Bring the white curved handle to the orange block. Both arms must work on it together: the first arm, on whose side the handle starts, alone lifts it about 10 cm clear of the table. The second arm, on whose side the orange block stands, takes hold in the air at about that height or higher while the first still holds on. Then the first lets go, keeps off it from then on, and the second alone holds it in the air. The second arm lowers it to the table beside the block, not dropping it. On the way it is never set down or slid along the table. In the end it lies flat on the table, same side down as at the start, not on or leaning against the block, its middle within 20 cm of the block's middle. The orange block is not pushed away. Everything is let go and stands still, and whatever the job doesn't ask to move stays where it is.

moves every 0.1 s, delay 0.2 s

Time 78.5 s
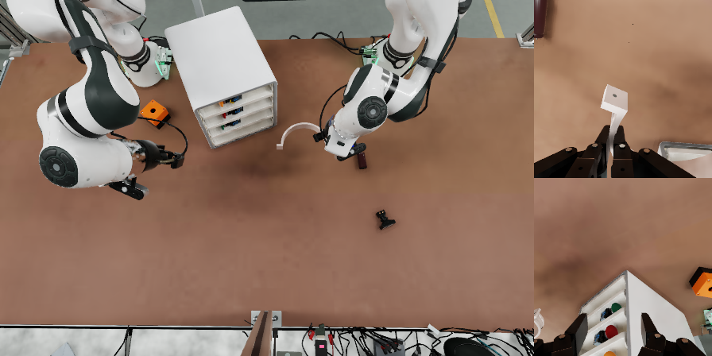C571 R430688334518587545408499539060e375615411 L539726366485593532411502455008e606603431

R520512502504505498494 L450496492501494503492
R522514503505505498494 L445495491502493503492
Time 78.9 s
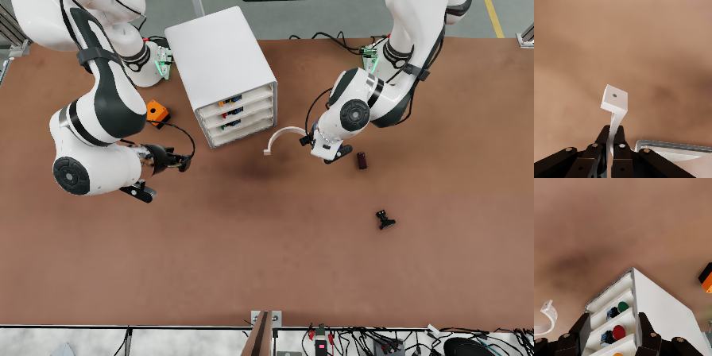C571 R434692334521585548409500541054e376617409 L527726364483594531414502449008e602606426

R519514504504505497500 L450496492502494503492
R520515506505505497500 L445496491501493503492
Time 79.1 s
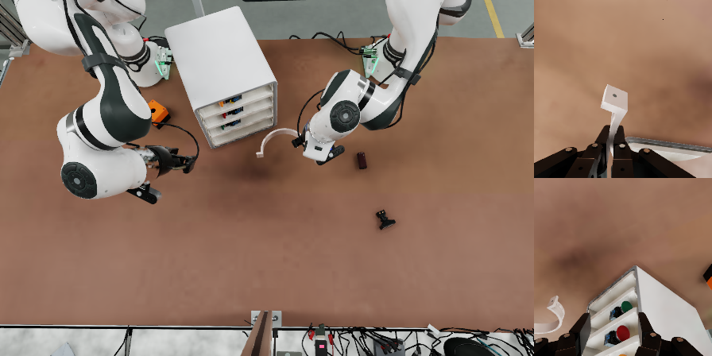C571 R436695335522584549409500542054e377618408 L522726362482593531415502447008e600608424

R517512506504505498500 L453495493501495503492
R517513507504505498500 L452495493501495503492
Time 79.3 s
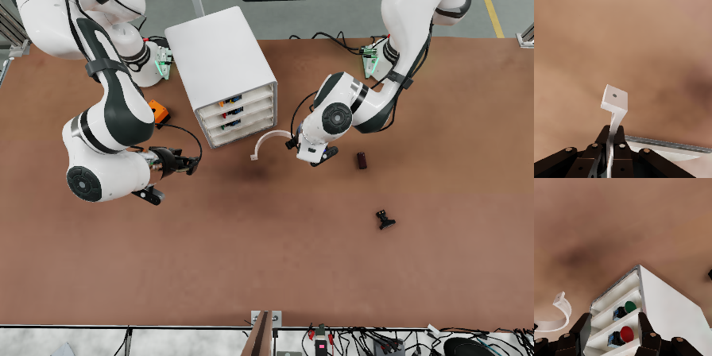C571 R438697335524583550410500543054e377619407 L515726361481593530417501444008e598610422

R518514508504505497500 L451495492501495502492
R519515509505505497500 L448495490501494502492
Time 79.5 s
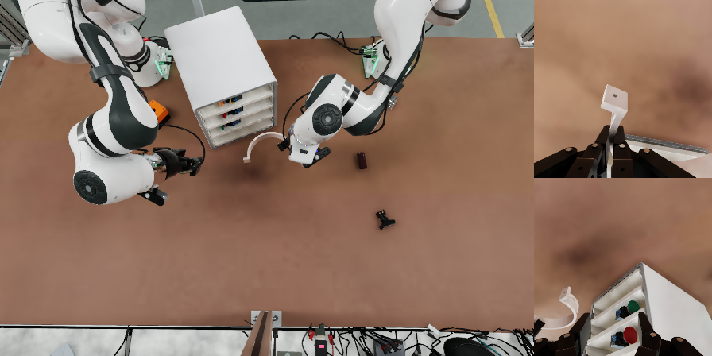C571 R439699336525582551411500545054e377620407 L509726360480593530418501442008e595612420

R516512508504505498500 L455495492501495502492
R515513508503504499500 L458496492501496501492
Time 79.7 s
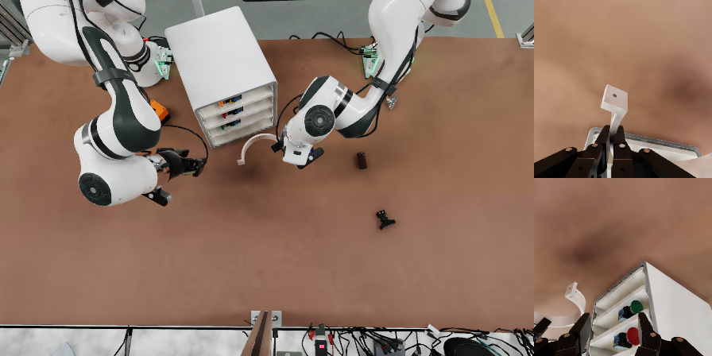C571 R441702337527581552411500546054e377620406 L503726359479593529421501439008e593615418

R515513509502503499500 L464496493501497501492
R515512509502503499500 L468495493500498501492
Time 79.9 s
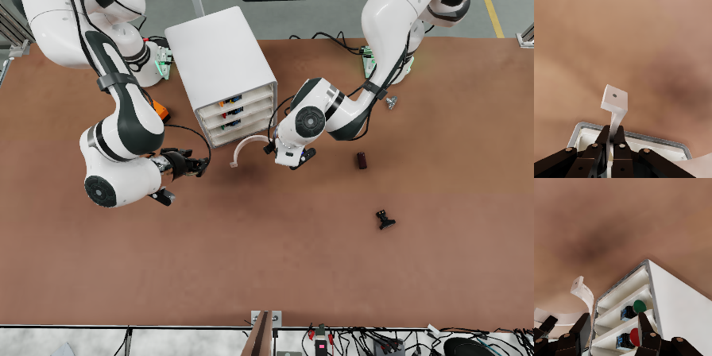C571 R443704338528580553412500547054e378621406 L497726358477593529422501437008e590617417

R514511509501503499500 L472494494500498500492
R512508508501503499500 L477493496
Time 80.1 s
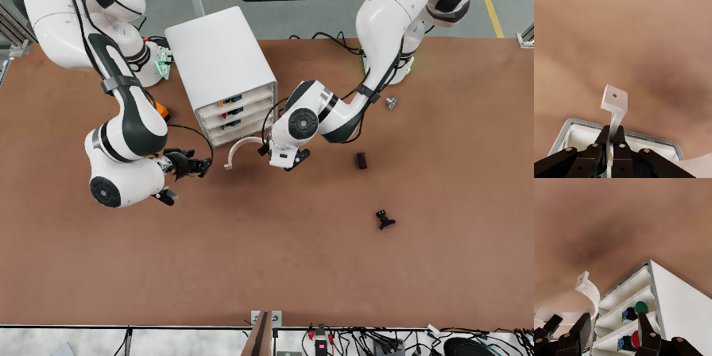C571 R444707339529579554412500547054e378621406 L493727357476593529424500435008e588619415

R510507507 L481493496
R509505507 L485494497500500499492
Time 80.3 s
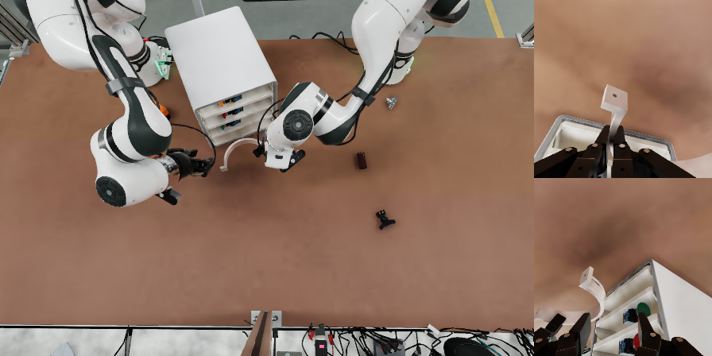C571 R445709340529579554412500547054e379621406 L489727356475593528425500434008e587621414

R508504507 L487494497
R508503507 L488494497
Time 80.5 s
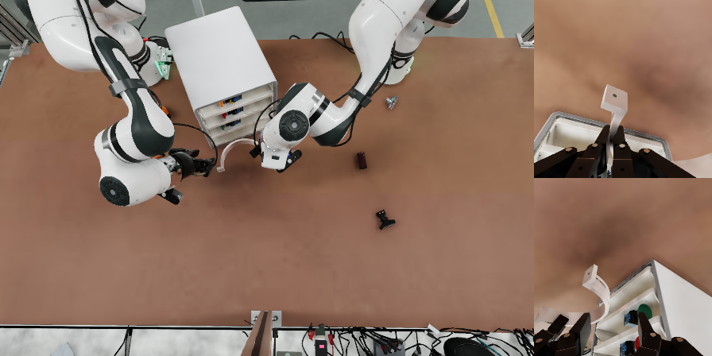C571 R446710341529579554412500548054e379621406 L487727356474592528425500433008e586622414

R508503507 L487494497500500499492
R508501507 L489494498
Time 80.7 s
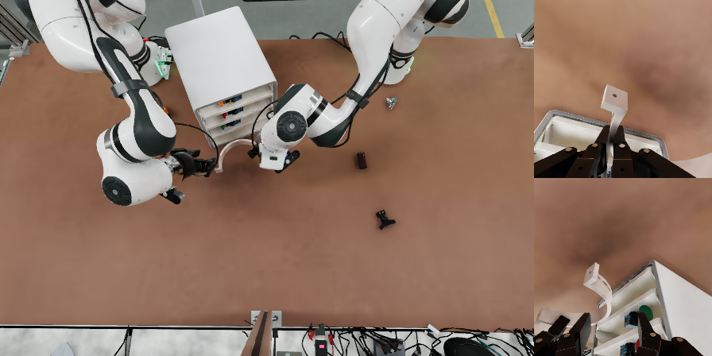C571 R446711341529579554412500548054e379621406 L486727355474592528426500433008e585623413

R507499506 L491494498
R506497505 L494494499
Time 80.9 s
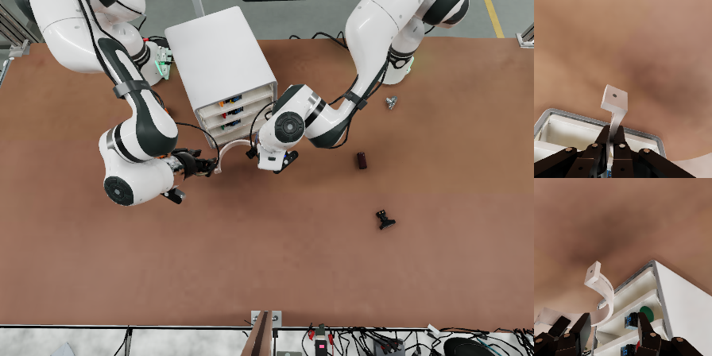C571 R447712342529579554412500548054e379621407 L484727355474592528426500432008e584624413

R505496504 L496494500
R505495503 L497494500
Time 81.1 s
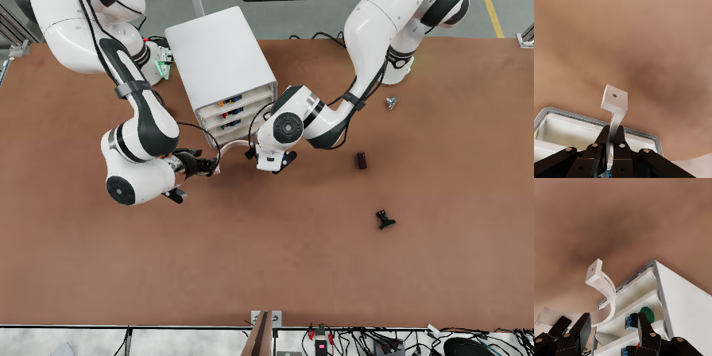C571 R447713342529579554412499548054e379621407 L484727355474592529427500432008e584625413

R504496503 L498494501
R502496503 L498494500
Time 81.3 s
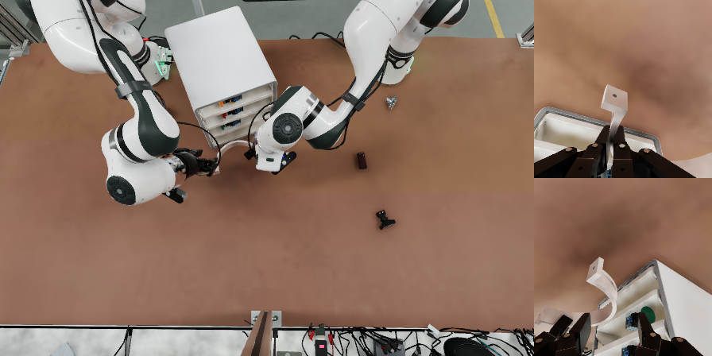C571 R448713342530579554413500548054e379621407 L483727355474592529427500432008e584625413

R500497503 L499496500
R499497503
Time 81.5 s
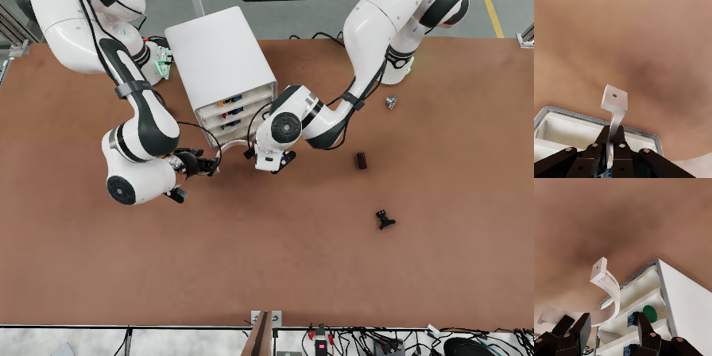C571 R449712342531579554413500549054e379621407 L483726355475592529426500433008e583625413

R499498502
hold
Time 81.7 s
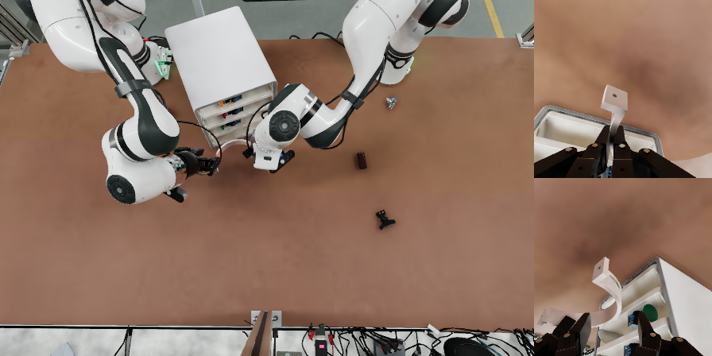C571 R449712343531579554413500549054e379620407 L483725355475593528426500433008e583625413

hold
hold
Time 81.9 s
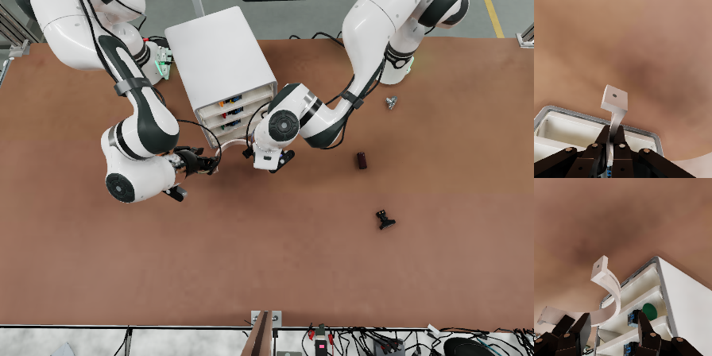C571 R448711343531579553413500549054e379620408 L483725355475593528426501433008e583625413

hold
hold
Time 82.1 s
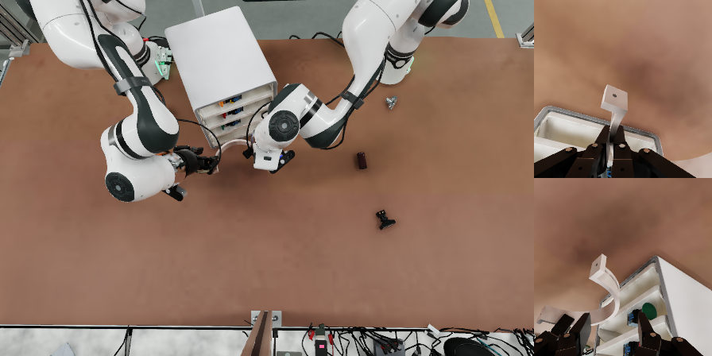C571 R448712343531579553413500550054e379619408 L483725355475593528426501433008e583625413

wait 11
R502508503
R504516507
R507523513
R509526516
R508525517
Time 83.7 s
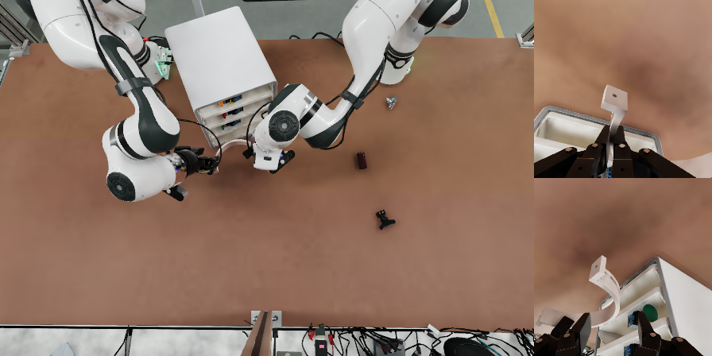C571 R449714344531579553414500550054e379619408 L483725355475593528426501433008e583625413

R506518514
R505514511
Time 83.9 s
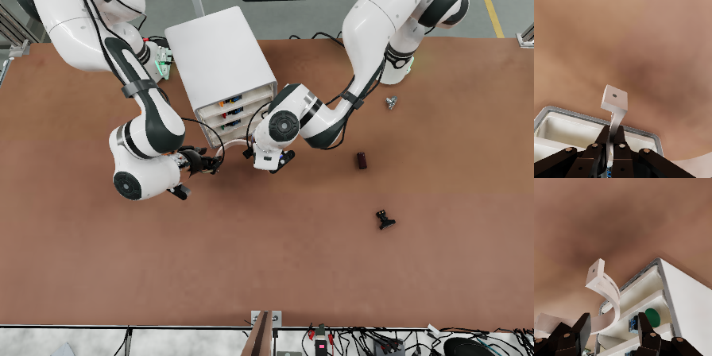C571 R451718346530579553414499551054e380619408 L483725355475593528426501433008e583625413

R504511509
R503509508500498498500
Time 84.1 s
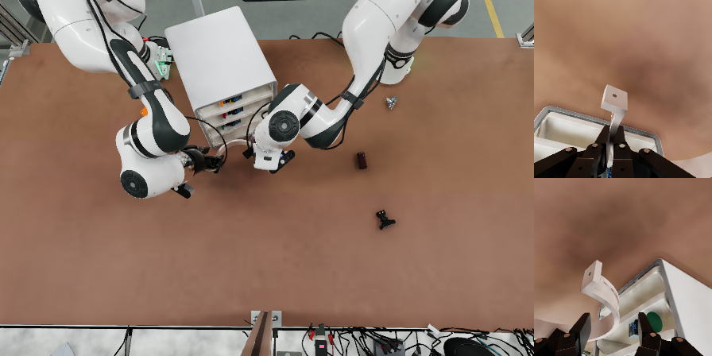C571 R451721348530579553414499551054e381619409 L483725355475593528426501433008e583625413

R503509508500498498500
R503508508499497498500
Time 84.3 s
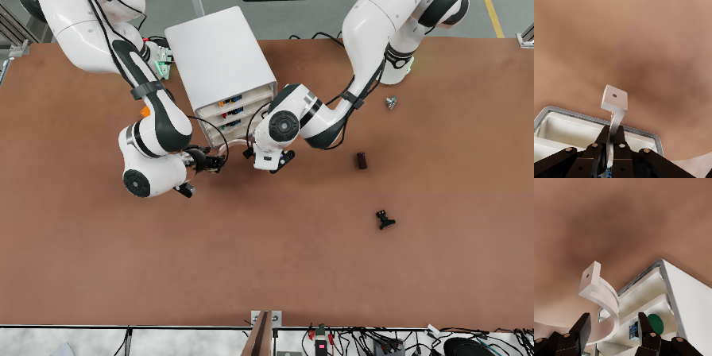C571 R452722349530579553414499551054e381619409 L483725355475593528426501433008e583625413

R503508507499497498500
R503508508499498498500
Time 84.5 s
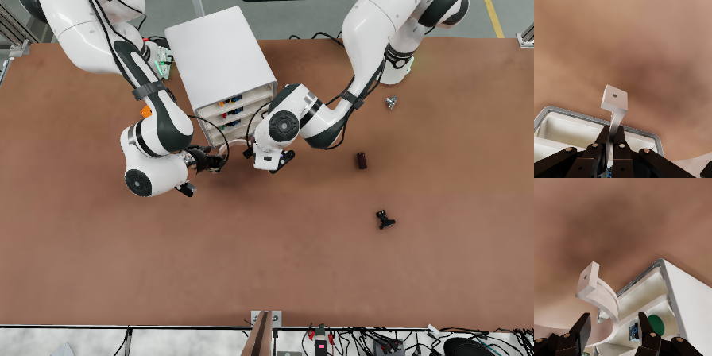C571 R452723350530579554414499551054e381619409 L483725355475593528426501433008e583625413

R503507507
R501505506
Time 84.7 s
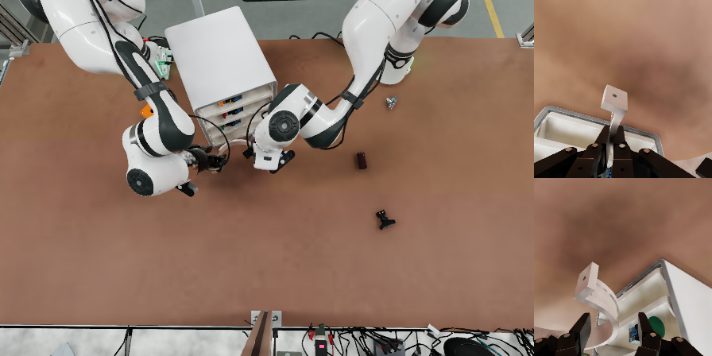C571 R453724350530579553414499551054e381619409 L483725355475593528426501433008e583625413

R500502505500498498500
R500501504500497498500
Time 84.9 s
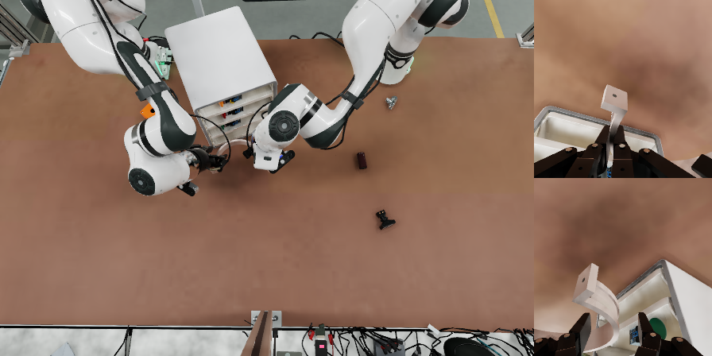C571 R453725351531579553414499551054e381619409 L483725355475593528426501433008e583625413

R500500503499497498500
R500500503499497498460
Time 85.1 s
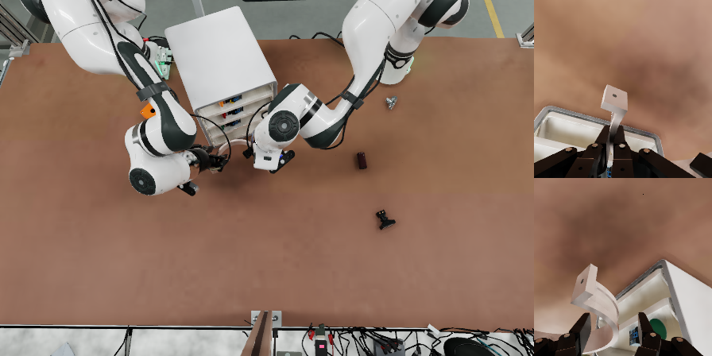C571 R453725351531579553414499551054e381619409 L483725355475593528426501433008e583625413

R500500503500498499460
R500500502500499499460
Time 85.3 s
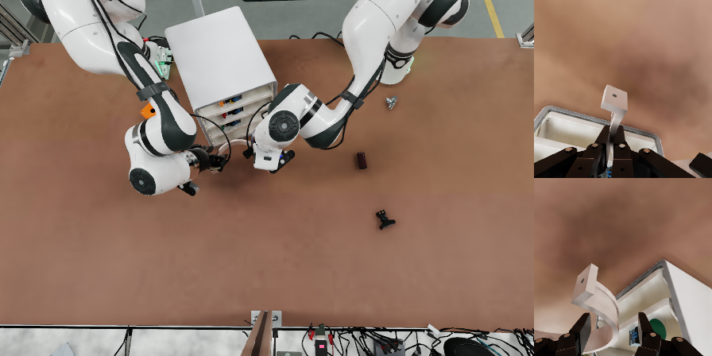C571 R453725351531579554413500550051e381619409 L483725355475593528426501433008e583625413

R500500501500500500465
R499499501500500500480
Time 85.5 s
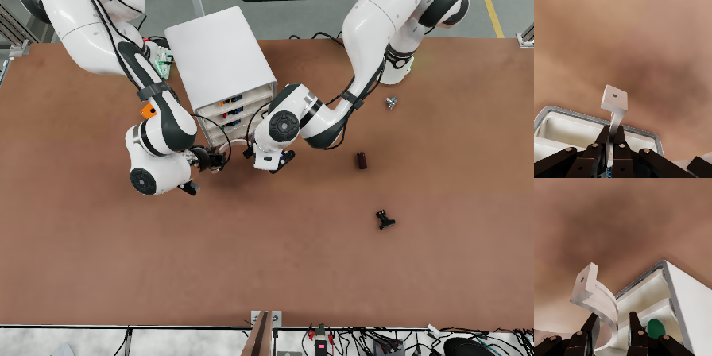C571 R453725351530579554413500549020e381619409 L483725355475593529426501433008e583625413

R499499500500500500489
R499499500500500500490
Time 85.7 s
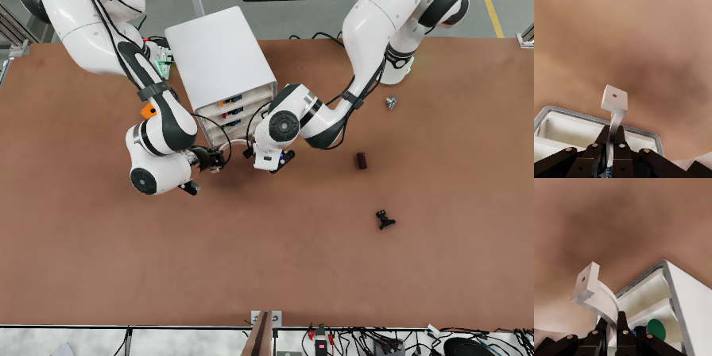C571 R453725352531579554413501549010e381619409 L483725355475593529426501433008e583625413

R499499500500501500490
hold
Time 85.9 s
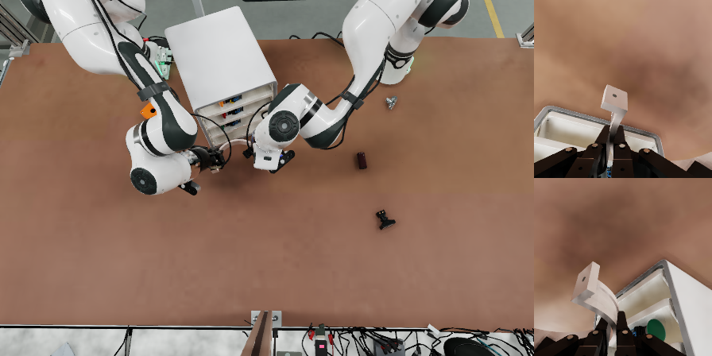C571 R453725352531579554413501549010e381619409 L483725355475593528426500433008e583625413

hold
hold
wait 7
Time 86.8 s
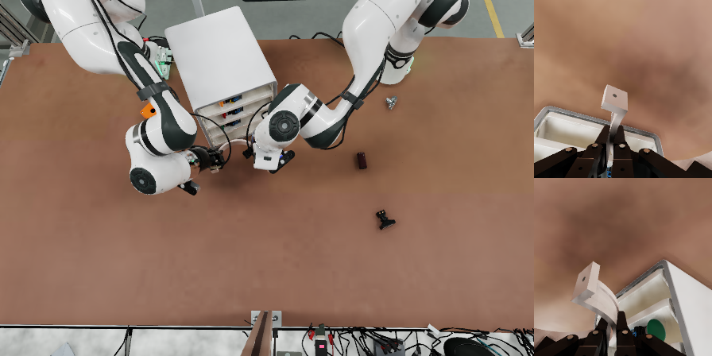C571 R453725352531579554413501549010e381619409 L483725355475593528426500433008e583625413

hold
L500500500500500500540
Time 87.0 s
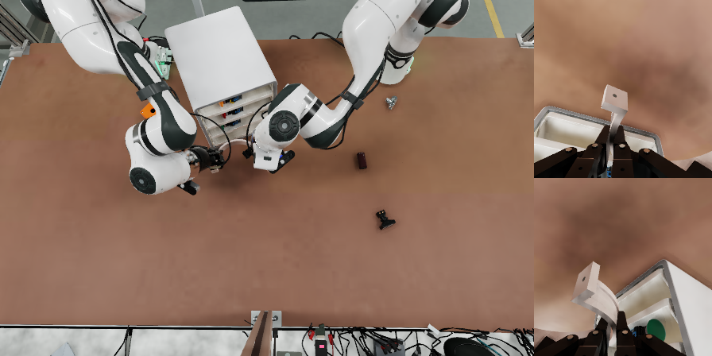C571 R453725352531579554413501549010e381619409 L483725355475593528426500433008e583625413

L501500500500500500540
L501500500500500500540
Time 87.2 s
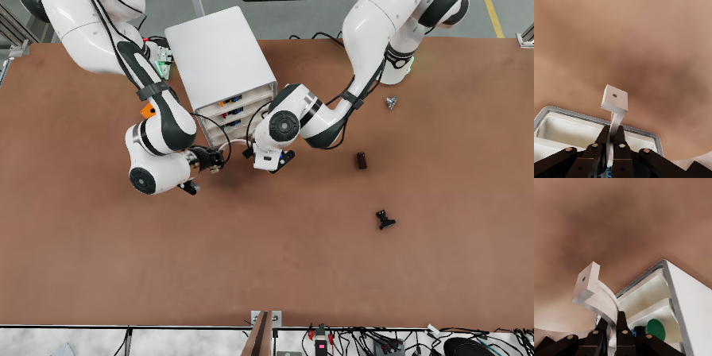C571 R453725352531579554413501549010e381619409 L483725355475593528426500433008e583625413

R500499499500500501491 L500500502500500499531
R501499500500499500491 L500500503500500499519
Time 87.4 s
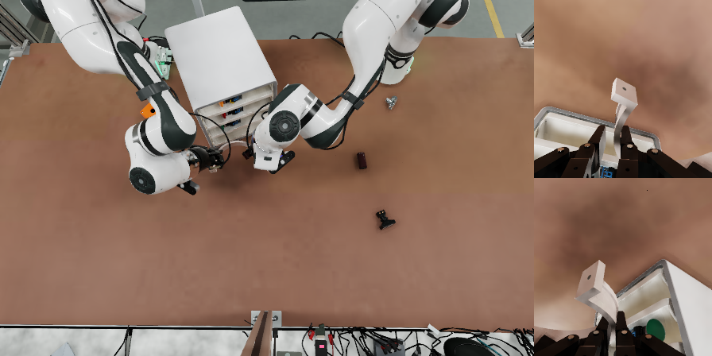C571 R453725352531578554413501550009e381619409 L483725354475593528426500433032e583625413

R502499501500499500491 L500500503500500500506
R502500501 L500500503
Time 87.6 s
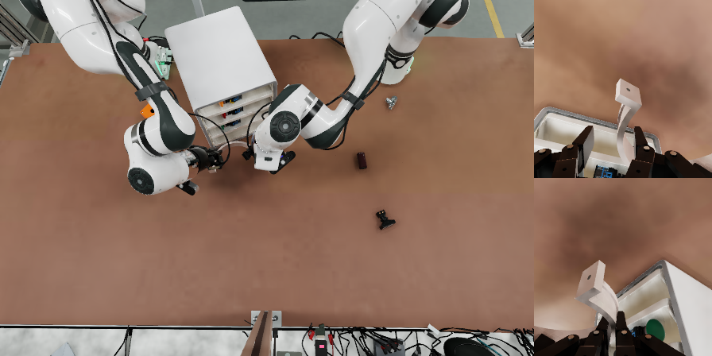C571 R453725351531578553413501550009e381619409 L483725354475593528426500433051e583625413

L499500502
L499499501
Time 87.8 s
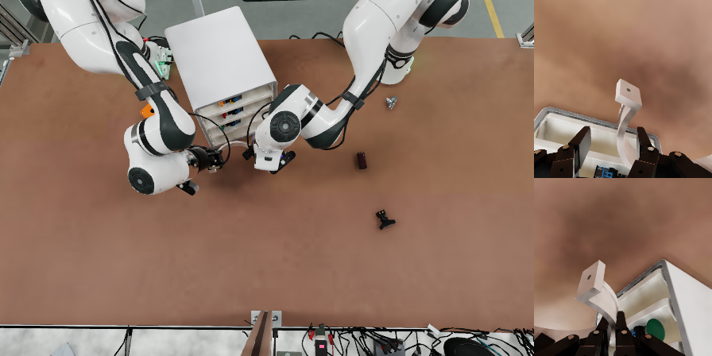C571 R453725352531578554413501550009e381619409 L483725355475593528426500433051e583625413

L498500501
hold
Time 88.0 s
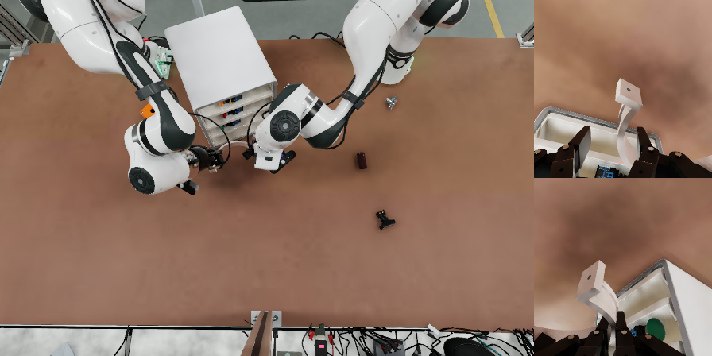C571 R453725352531578554413501550009e381619409 L483725355475593528426500433051e583625413

hold
hold
L500489499
